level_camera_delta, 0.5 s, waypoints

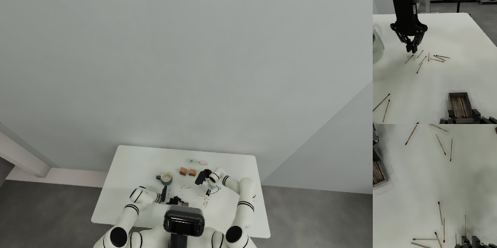R 200 1294 380, 0 100 0, 47 0 88, 9. L 2 1303 295, 78 62 -6, -7 -1 -100, 31. Camera 1319, 2 79 62, 100 -3 0

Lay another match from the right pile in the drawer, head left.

R480517508500499500501 L500500500500500500498
